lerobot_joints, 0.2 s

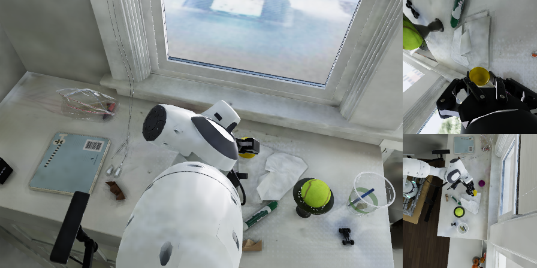R joints 6 0 12 -130 -64 142 54, 599 102 61, 55 -39 -74, -8 85 -52, 59. Camera 124 8 761, 54 25 -80, 44 -90 1
{"j1.pos": 5.9, "j2.pos": 0.0, "j3.pos": 11.8, "j4.pos": -130.2, "j5.pos": -64.3, "j6.pos": 141.9, "j7.pos": 53.5, "grip.pos": 68}

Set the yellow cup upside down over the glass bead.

{"j1.pos": 6.3, "j2.pos": -5.1, "j3.pos": 12.7, "j4.pos": -137.1, "j5.pos": -72.3, "j6.pos": 147.0, "j7.pos": 73.5, "grip.pos": 22}
